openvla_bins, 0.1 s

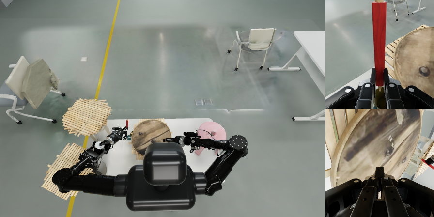R 15 230 1160, -71 10 69, -69 -28 -67, 2. L -272 147 1195, 49 -43 76, 82 53 -23, 13. Camera 1431, 2 -52 -85

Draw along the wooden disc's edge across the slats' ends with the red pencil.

129 128 128 128 127 131 15 125 132 130 133 124 142 0
